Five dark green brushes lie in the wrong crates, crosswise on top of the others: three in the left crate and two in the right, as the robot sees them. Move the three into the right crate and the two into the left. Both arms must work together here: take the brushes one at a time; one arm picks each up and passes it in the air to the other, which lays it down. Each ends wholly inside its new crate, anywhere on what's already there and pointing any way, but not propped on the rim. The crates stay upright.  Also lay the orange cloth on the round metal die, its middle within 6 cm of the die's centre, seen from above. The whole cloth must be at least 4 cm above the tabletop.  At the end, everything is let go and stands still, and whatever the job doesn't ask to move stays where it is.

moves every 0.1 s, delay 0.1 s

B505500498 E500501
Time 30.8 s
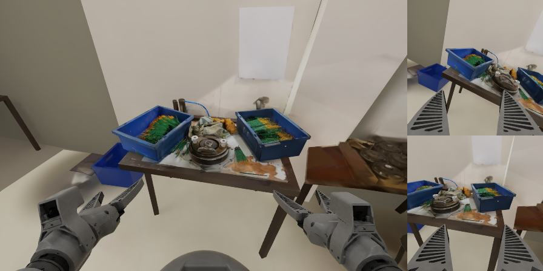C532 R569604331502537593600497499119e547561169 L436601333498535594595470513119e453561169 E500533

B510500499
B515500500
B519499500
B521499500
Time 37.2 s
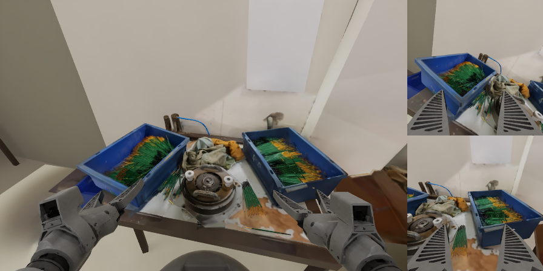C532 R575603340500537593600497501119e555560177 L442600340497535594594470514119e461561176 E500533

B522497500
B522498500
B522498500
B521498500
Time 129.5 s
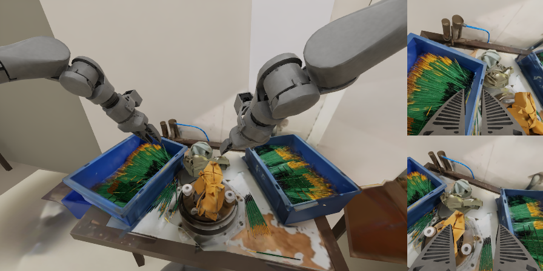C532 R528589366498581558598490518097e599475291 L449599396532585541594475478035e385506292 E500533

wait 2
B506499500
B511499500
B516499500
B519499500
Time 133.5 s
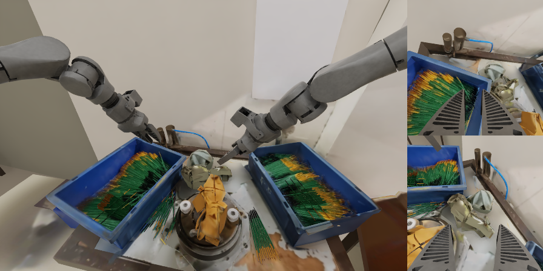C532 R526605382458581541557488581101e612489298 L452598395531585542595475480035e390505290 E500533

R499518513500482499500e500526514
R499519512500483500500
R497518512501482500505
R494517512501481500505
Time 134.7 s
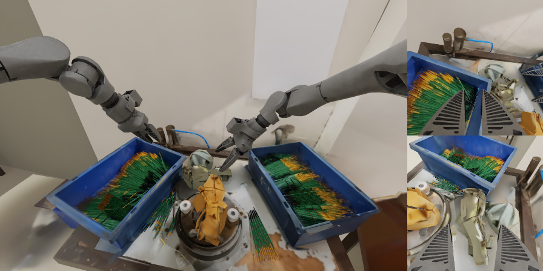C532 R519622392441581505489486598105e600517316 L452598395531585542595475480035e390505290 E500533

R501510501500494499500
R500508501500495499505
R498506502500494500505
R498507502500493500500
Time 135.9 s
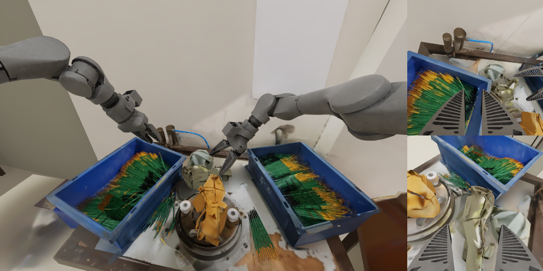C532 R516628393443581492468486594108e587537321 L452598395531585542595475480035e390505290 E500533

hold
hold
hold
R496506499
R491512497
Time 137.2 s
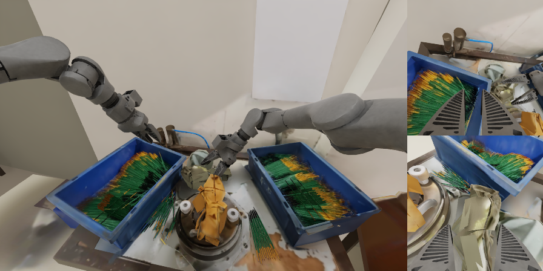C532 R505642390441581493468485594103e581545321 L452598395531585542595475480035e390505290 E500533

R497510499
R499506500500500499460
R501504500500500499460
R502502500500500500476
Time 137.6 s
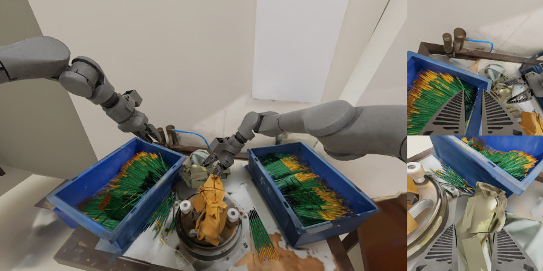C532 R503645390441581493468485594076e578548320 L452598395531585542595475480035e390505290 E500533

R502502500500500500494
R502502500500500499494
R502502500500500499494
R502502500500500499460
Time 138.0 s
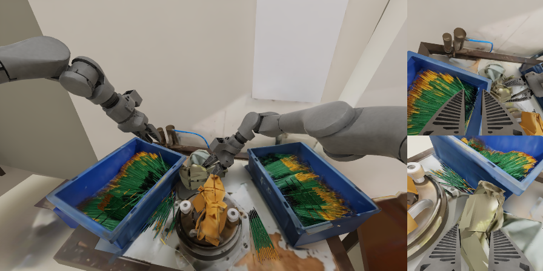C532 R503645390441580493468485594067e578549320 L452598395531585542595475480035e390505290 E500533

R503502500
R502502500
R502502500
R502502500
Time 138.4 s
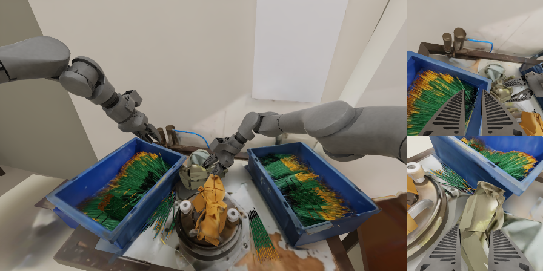C532 R503645390441580493468485594065e579548320 L452598395531585542595475480035e390505290 E500533

R503500500503500500490
R503499500505500501490
R505496500509500503490e530474499
R505494501512500504490
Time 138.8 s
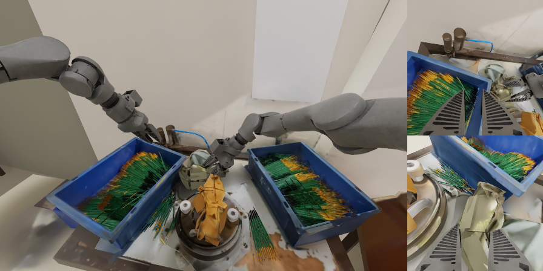C532 R503645390440580497469479593063e584543320 L452598395531585542595475480035e390505290 E500533

R505492500513500505460
R502490501514500506460
R501489501515500507460
R501490500515500507490
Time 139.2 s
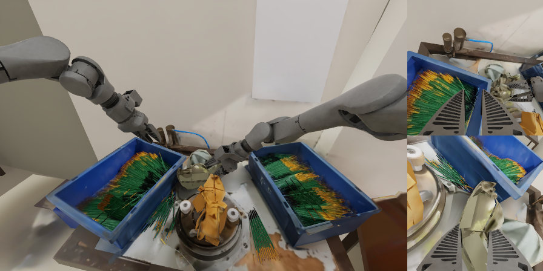C532 R505644391435575513470460587060e595534318 L452598395531585542595475480035e390505290 E500533

R501491500514500506490
R501492500514500506490
R501493501515500506490e518504489
R503495501515500506490e517509488
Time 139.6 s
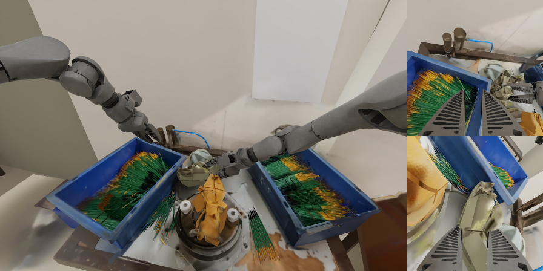C532 R505641391429565527474440575058e602531315 L452598395531585542595475480035e390505290 E500533

R503497501514501507490
R503499500514501506490
R504502498514501505490
R504501499514500505490
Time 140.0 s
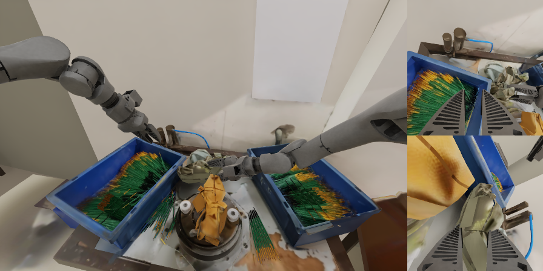C532 R505639392424551540479422560054e607535311 L452598395531585542595475480035e390505290 E500533

R504502498511500504460
R504503499508501503460
R503503500504501502460
R502503499501500501460e502507496
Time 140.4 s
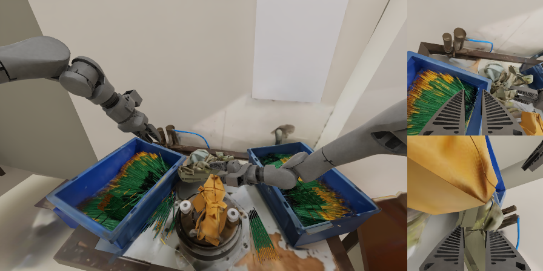C532 R506639392422541547484413547049e608539309 L452598395531585542595475480035e390505290 E500533

hold
hold
hold
hold
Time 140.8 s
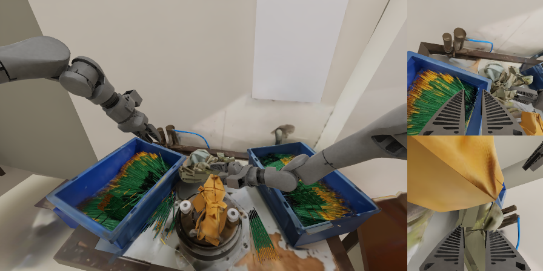C532 R507639392422540548484413547048e609541308 L452598395531585542595475480035e390505290 E500533

hold
hold
hold
hold
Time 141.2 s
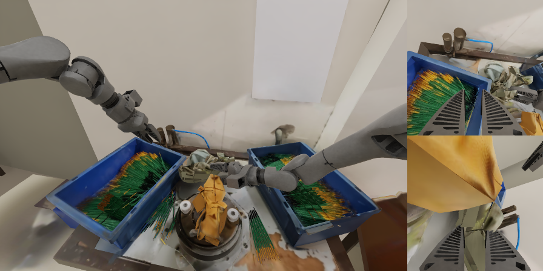C532 R507639392422540547484413547048e609541308 L452598395531585542595475480035e390505290 E500533

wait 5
R500503500498501499490
R501505500496501498490
R502505500495502498490
R503505500495502498490
R504506496494502497490
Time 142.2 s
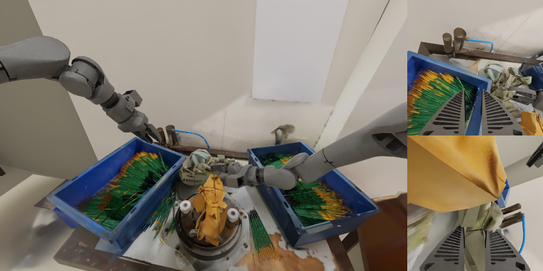C532 R507642391423545546482416552048e609540308 L452598395531585542595475480035e390505290 E500533

R506507493494502497490
R508505492496502497490
R509503492497502498490
R508502494498502498490
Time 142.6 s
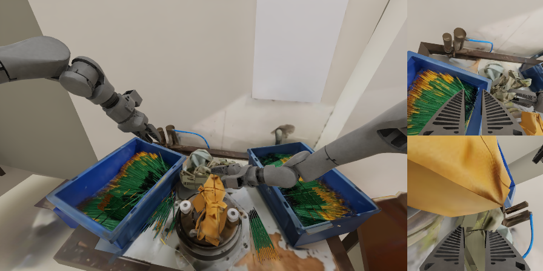C532 R508643387425550544480420557048e610537308 L452598395531585542595475480035e390505290 E500533

R507502495
R506502497
R506502497499501499490
R506501497
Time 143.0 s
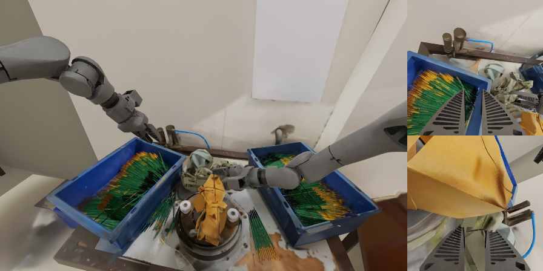C532 R510644385426552544480422559047e611535307 L452598395531585542595475480035e390505290 E500533

R505501496
R505501496499501499490
R504501497
R504502500
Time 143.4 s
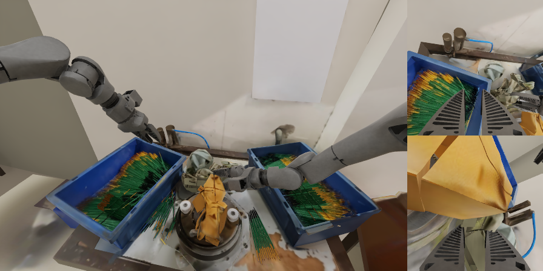C532 R511643384426552543480422560047e612534306 L452598395531585542595475480035e390505290 E500533

R504502500
R503502500
R503503501
R503503501
R502502500
R502501501
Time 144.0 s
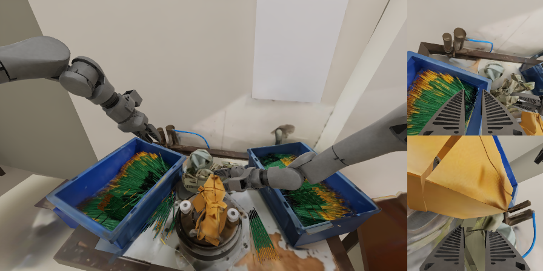C532 R511644383427553543480422560047e613534306 L452598395531585542595475480035e390505290 E500533

hold
hold
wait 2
R500499505502501500490
R501497510504502500490
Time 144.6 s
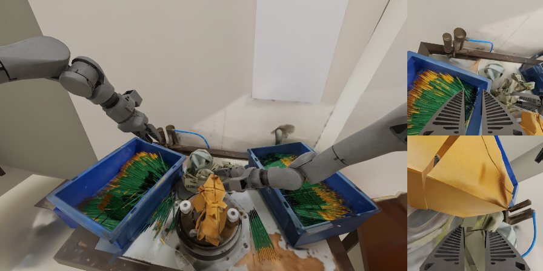C532 R512644384427553544480422560047e613534306 L452598395531585542595475480035e390505290 E500533

R500497514505502500490
R498498514505501500490
R497501514505500500490
R497506513504500500490
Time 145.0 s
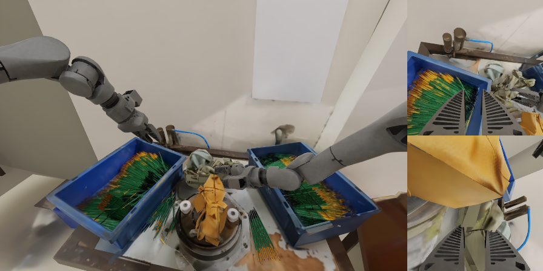C532 R513643389429550549481419556047e612535307 L452598395531585542595475480035e390505290 E500533

R498512508502500499490
R498515502501499498490
R500511495501497498490
R503510488500496496490
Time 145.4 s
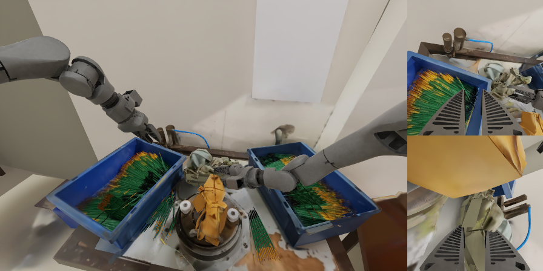C532 R512646393429549551480417553047e609538308 L452598395531585542595475480035e390505290 E500533

R506509482500495496490
R507508479500495495490e509496493
R507508483500497496490e508498493
R506507485499497497490
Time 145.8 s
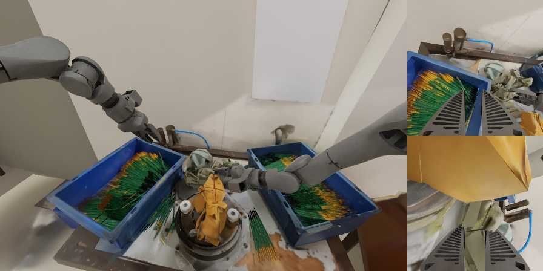C532 R513646389429550549475417550047e611537307 L452598395531585542595475480035e390505290 E500533

R506507485500497497490
R506507485500497497490
R505506487500498497490
R504506491499498497490
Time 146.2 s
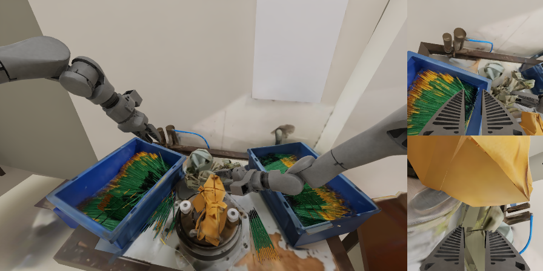C532 R514646386428551547473417548047e612536306 L452598395531585542595475480035e390505290 E500533

R504506491499498498490
R504506490499498498490
R505506488500498497490
R504506489500498497490
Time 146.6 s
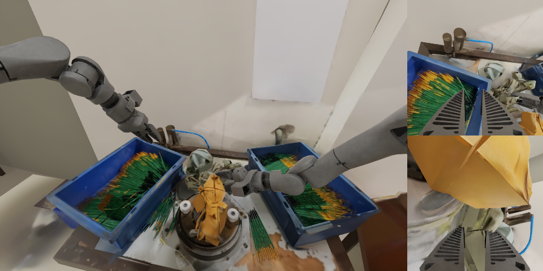C532 R515646384429552547471417548047e613535306 L452598395531585542595475480035e390505290 E500533

R504506492
R503506493
R503507494
R503507494
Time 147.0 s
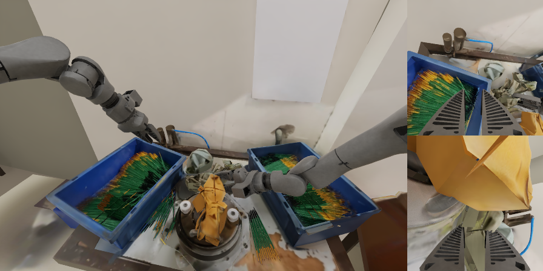C532 R515646383429553547470417547047e614534305 L452598395531585542595475480035e390505290 E500533

R502506495
R502506495
R503506495e503504497
R503506495e503504497
R502507495
R501506495
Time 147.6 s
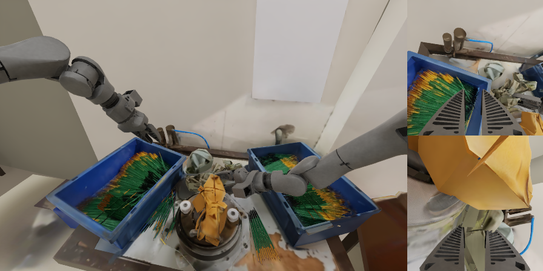C532 R515646383429553546469417547047e614534305 L452598395531585542595475480035e390505290 E500533

R501506495
R501506495
R502505494499499499521
R503504493499499499521
R506501491499499499520
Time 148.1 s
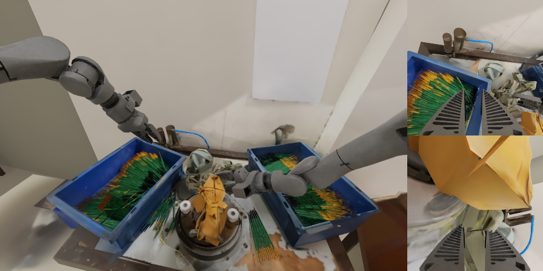C532 R516646383429553546469418548055e615534304 L452598395531585542595475480035e390505290 E500533

R508496490499499499505
R513489489
R515481490499499499500
R515477491496500499500e519485479
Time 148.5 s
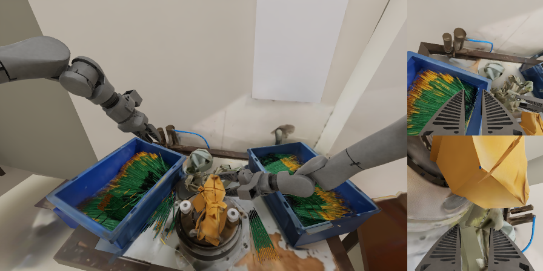C532 R521645379430556545468419549066e618530301 L452598395531585542595475480035e390505290 E500533

R513474493495500499500e519486477
R511472496494500498500
R510473496493500497500
R507474499492500498500
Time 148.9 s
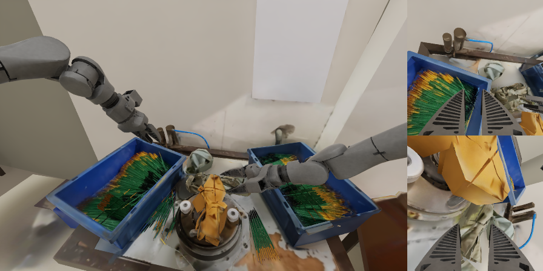C532 R527637375433562540465426557066e624524295 L452598395531585542595475480035e390505290 E500533

R505475500492500498500e507492489
R504478501492500497500e505496491
R502479502492501498500
R499486501496500500500
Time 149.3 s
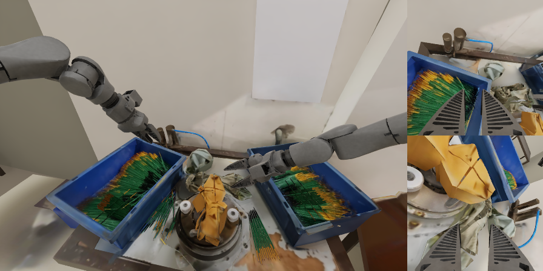C532 R530630374436570532462435566066e626520292 L452598395531585542595475480035e390505290 E500533

R498492503
R498496501
R498497501
R498497501
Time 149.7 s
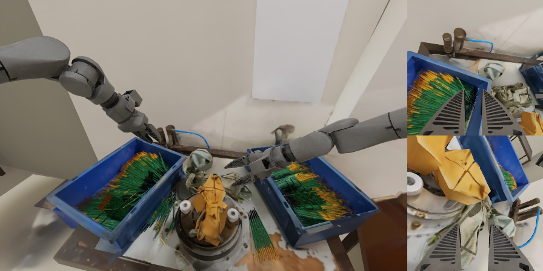C532 R530627375437571530462437568066e625518292 L452598395531585542595475480035e390505290 E500533

R498497501
R498498501
R499499501
hold
hold
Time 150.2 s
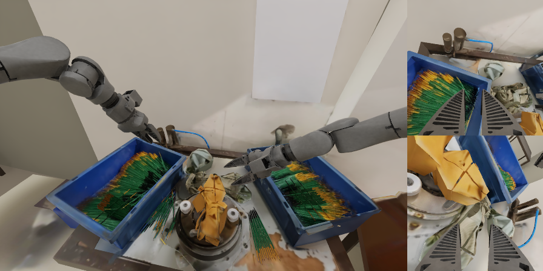C532 R530627375436571531462436567066e626518291 L452598395531585542595475480035e390505290 E500533

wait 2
R502500498499504499496
R504499497499508499500
R508499494498515499488
R511498494498519499491
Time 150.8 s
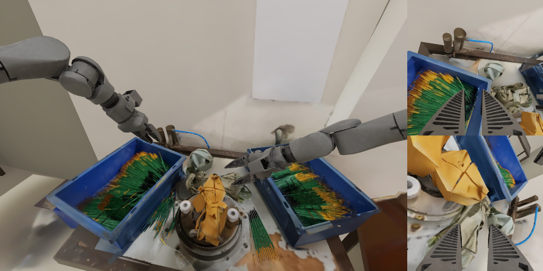C532 R531627374439571535467437570059e627518289 L452598395531585542595475480035e390505290 E500533

R511497494498520499487e513511472
R511497494498520499492e511515475
R512500491497521500488
R512501489497520500493
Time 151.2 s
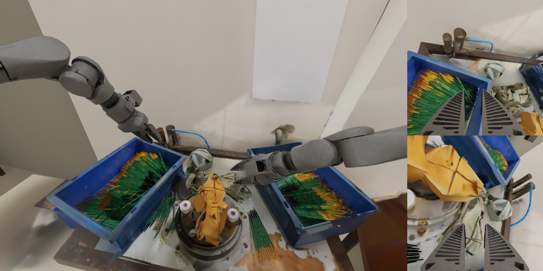C532 R535626372452573548487439578041e631521280 L452598395531585542595475480035e390505290 E500533

R512500490497520499488
R511502489497520499493
R512506486497519499490
R512509484496518499494
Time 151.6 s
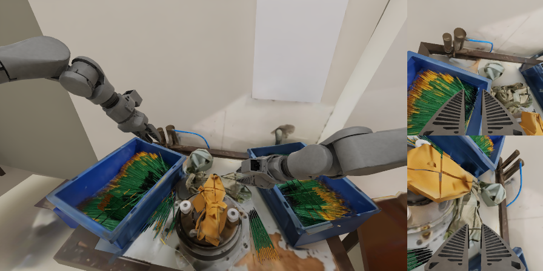C532 R539624370467574559511441580025e631523281 L452598395531585542595475480035e390505290 E500533

R512510484496518499490
R512510484496518499494
R511512483495518499493
R510511484496518500500
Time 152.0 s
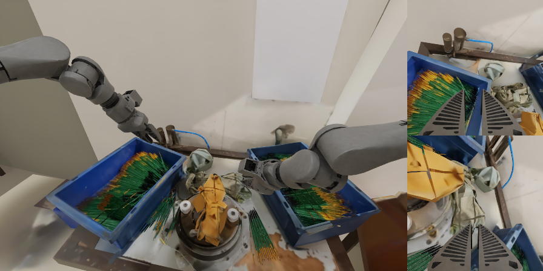C532 R544625367484576563533444576013e627527289 L452598395531585542595475480035e390505290 E500533

R511511487497518500500
R509510488497518500500
R508510489497518501500
R508503497499518501500
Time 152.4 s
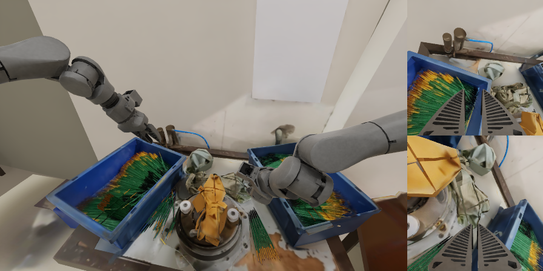C532 R549631359500580560553449568009e619524299 L452598395531585542595475480035e390505290 E500533

R512496508502520500500e424416545
R514498510503520499500e430446533
R510507507502518500491
R512518501499518500491
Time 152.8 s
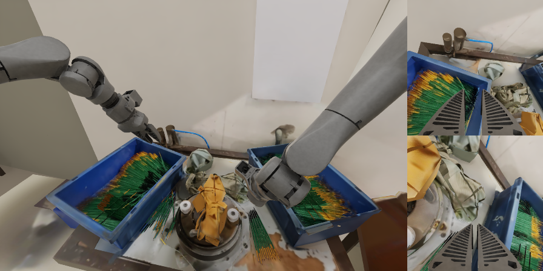C532 R553633359515580558571451550005e597500314 L452598395531585542595475480035e390505290 E500533

R514527502498516501500e475513514
R512532507499513501500e479518513
R513532507499512500500
R513533508499509500500
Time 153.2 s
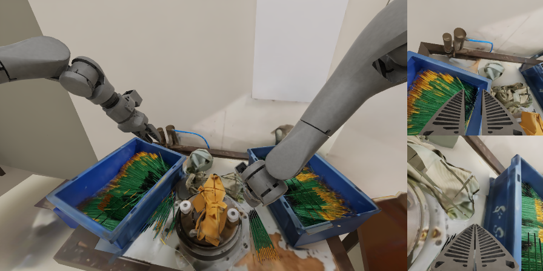C532 R558642362526581552581452534000e588505319 L452598395531585542595475480035e390505290 E500533

R512534510499506501500
R510525505498504500500e482507506
R509518503e479499506
R505513508
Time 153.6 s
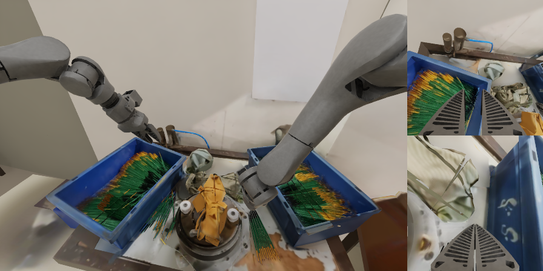C532 R562653365529582549584453529000e584512322 L452598395531585542595475480035e390505290 E500533

R501508511
R495505511
R493502511500500501500e486496502
R495502511500500502500e488494502
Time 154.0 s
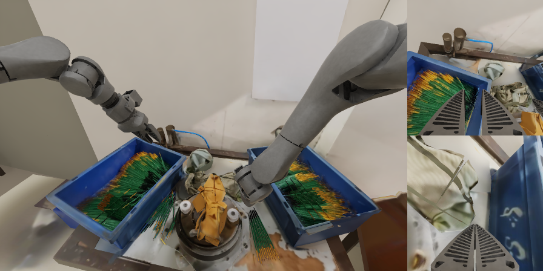C532 R560656371529582550584453528000e580513323 L452598395531585542595475480035e390505290 E500533

R497499516501500502500
R497499518502500502500
R498501516501499501500
R497502516500499502500
